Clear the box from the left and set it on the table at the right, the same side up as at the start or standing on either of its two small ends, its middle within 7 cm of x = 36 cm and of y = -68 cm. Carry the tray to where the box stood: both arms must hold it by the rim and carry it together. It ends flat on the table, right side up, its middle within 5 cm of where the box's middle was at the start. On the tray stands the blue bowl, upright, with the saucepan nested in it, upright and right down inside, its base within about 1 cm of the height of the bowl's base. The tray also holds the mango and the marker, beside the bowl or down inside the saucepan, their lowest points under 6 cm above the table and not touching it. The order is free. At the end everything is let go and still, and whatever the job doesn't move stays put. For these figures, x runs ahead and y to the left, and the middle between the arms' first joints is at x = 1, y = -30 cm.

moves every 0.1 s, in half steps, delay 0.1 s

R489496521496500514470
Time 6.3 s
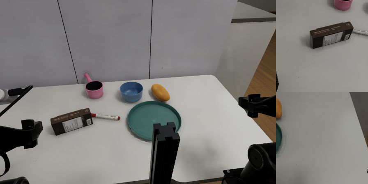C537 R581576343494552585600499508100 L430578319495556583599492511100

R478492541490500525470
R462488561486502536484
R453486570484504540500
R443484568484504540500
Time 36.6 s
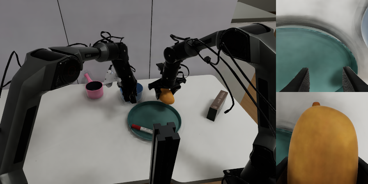C537 R529626406494598518596500530061 L494620398526596508502491600033

R505504416504518501490 L466480564500478486500
R504504420502518500490 L470482550500480488500
R502504446502512500490 L481488531499488492500
R500516458502508500490 L489492517499492494500
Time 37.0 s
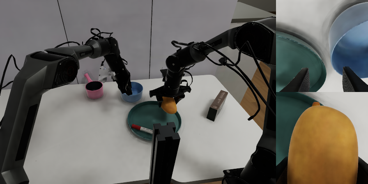C537 R530625392497598519598500518061 L489617408532594513490490599033

R501526464502506500490 L495494507
R501530464502506500490 L495494503
R500532476 L498494502
R498530486 L498496502
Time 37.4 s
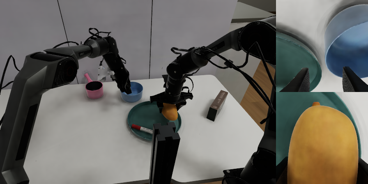C537 R531628387498598519599500513061 L488617409533594513488490599033

R497528493 L496496501
R499530492 L495496503
R502528490 L495496503
R502530490
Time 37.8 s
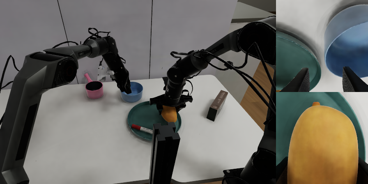C537 R530630386497598521599501512061 L488617409533593513487491599033

R502532490
R500534490
R502528490
R502522490
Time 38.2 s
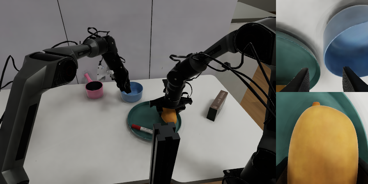C537 R530633386497598521599501512061 L488616410533593513487491599033

R502516490
R502516490
R502516490
R502516490496496497518
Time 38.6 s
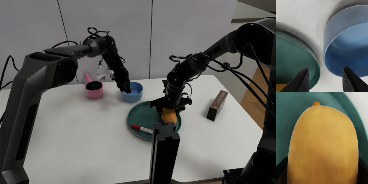C537 R530634386497598521599501512061 L488617410533593513487491599033

R501514492498498498518
R501508496498498498514
R500504498
hold
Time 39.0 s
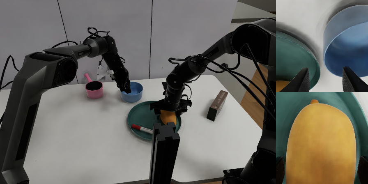C537 R531635385498598520599500513077 L488617410533593513487491599033

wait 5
R501476494 L508520503
R502452490 L516540504
R501430492502494502500 L519552507
R501420496501488506500 L523556510
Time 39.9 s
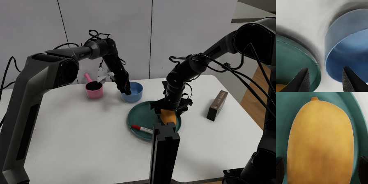C537 R531632384498598520599499514077 L488620410533594512486492599033

R496436512502474510500 L525550508
R496454526504464513500 L525542506
R497472534506460513500 L523530506
R494480538508460513500 L521522505
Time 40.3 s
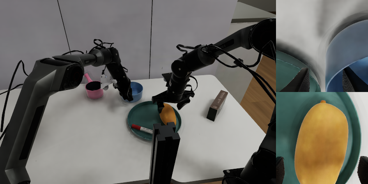C537 R531625385491598518596503529077 L490629410533594511486493599033

R492482541508460515500 L517510505504504501500
R489484545508462515500 L514502504
R491490543508462515500 L512498502
R492494541508462513500 L510498500
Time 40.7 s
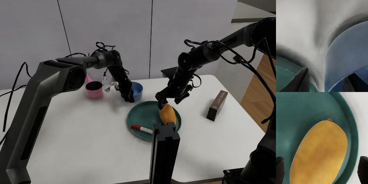C537 R530623390480597516586509550077 L491631411533594512486493599033

R494496542508460513460 L510500500
R493494543508458513460 L508500499
R496494542506456515470 L506500499502502500467
R494496538504456515489 L504500501502502500467
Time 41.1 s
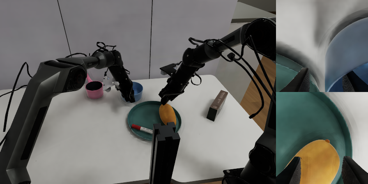C537 R529623397469594514571513569039 L492631411533594512487492599026

R494496538504454515500 L502500502502500500482
R495496536504454515500
R495494536504454515500
R495494534502454514500
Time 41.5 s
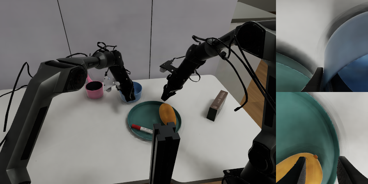C537 R529624403459591507550516585032 L492631411533594512487492599004

R495492530502458512500 L498484500
R496492524502464512500 L498472498
R497492518500472510500 L498464498
R498492514501480508500 L500458500
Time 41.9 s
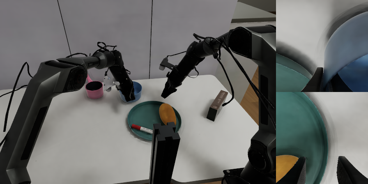C537 R528624408453588498529518594032 L492631411533594513487491599004

R498492512501484508500 L500456500
R498492510501488506500 L500460500
R498492510499490506500 L500464498
R499492508499490506500 L500464498
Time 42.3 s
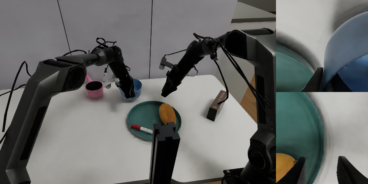C537 R528624410451587494519518596032 L492627411533594513487491599004

R499492508499490506500 L500464498
R501492506499490506500 L500466500
R501492506499494504500 L500472500
R499492504 L500478498
